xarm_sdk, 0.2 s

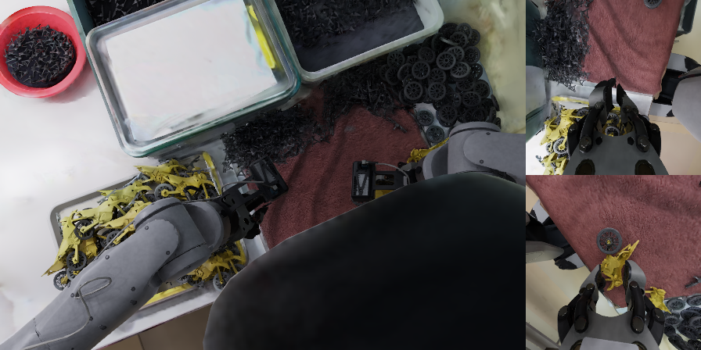R 193 -229 45, 1 34 -94, 87 -47 -16, 38. L 258 9 96, 4 -55 -83, -98 -18 7, 1. Camera 194 29 944, 14 -6 -99, -37 -93 0
right.set_servo_cartesian([192.5, -228.9, 44.9, -170.2, -17.5, 58.9])
right.set_gripper_position(271)
left.set_servo_cartesian([257.9, 8.6, 95.7, 175.4, -33.4, -77.1])
left.set_gripper_position(9)

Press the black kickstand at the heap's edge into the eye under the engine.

right.set_servo_cartesian([199.2, -185.2, 47.6, -169.5, -18.4, 49.0])
right.set_gripper_position(228)
left.set_servo_cartesian([258.1, 8.7, 95.8, 175.4, -33.4, -77.1])
left.set_gripper_position(0)
